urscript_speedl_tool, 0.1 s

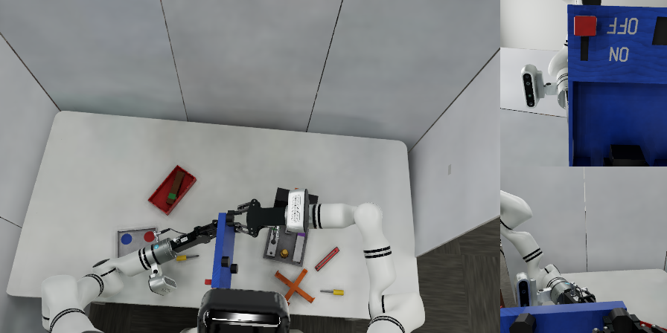R -38 1049 279, -94 34 7, 7 0 100, 24. L -70 1104 272, 92 -15 36, 17 99 -1, 33. Camera 1323, 0 93 37, 100 0 0

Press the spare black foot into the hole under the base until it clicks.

speedl(in_tool([0.002, 0.002, 0.011, 0.00, 0.00, 0.00]), a=5) # right
rq_move(208) # right
speedl(in_tool([-0.002, 0.000, -0.003, 0.00, 0.00, 0.00]), a=5) # left
rq_move(174) # left
